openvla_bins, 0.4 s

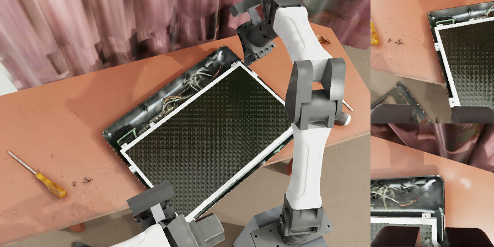R 180 -173 1086, -38 20 90, 78 -45 43, 4. L -67 234 888, -36 -23 90, 88 -40 25, 11. Camera 973, 0 -44 -90

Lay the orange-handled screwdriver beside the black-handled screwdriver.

82 171 91 113 112 193 90 75 117 134 126 117 107 91
